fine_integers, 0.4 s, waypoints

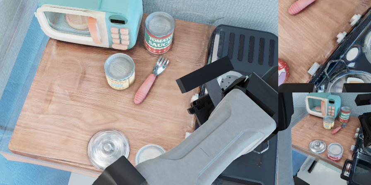R 287 -184 81, 25 22 -94, 64 -77 -1, 6. Camera 88 -78 747, 37 8 -92, 21 -98 0
28714,-18401,8062,-27978,-10157,-4831,631

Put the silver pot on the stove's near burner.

28470,-18356,8054,-27966,-10139,-4729,2634
